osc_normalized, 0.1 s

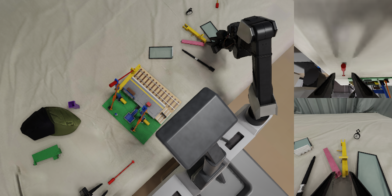R 375 -488 59, 70 7 -71, 8 -100 -2, 26. L 185 396 42, -2 -75 -66, 100 -2 0, 33. Camera 207 104 1060, 15 -14 -98, -67 -74 0

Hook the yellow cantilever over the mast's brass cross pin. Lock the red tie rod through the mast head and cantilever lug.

[0.002, -0.015, -0.002, -0.021, -0.015, 0.000, 0.44, 0.000, 0.002, 0.000, 0.000, 0.000, 0.000, 0.29]
